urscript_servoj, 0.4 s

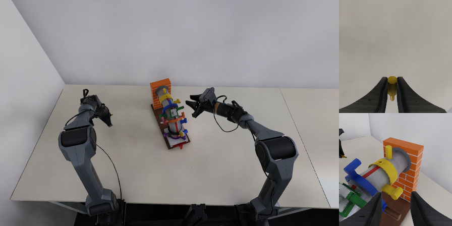R joints 6 108 -69 -75 -43 56, 454 -42 215, 53 79 -29, 83 -56 0, 32. L joints 11 115 -80 -6 43 -106, 442 393 77, 31 0 -95, 78 57 26, 10. Camera -117 41 929, 57 2 -82, 3 -100 0
servoj([0.1069, 1.8865, -1.2114, -1.3149, -0.7457, 0.9813]) # right
rq_move(171) # right
servoj([0.1864, 2.0053, -1.4024, -0.1080, 0.7425, -1.8460]) # left
rq_move(230) # left

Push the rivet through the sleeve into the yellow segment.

rq_move(170) # right
servoj([0.0645, 1.8774, -1.2885, 0.0676, 0.5966, -1.7739]) # left
rq_move(255) # left
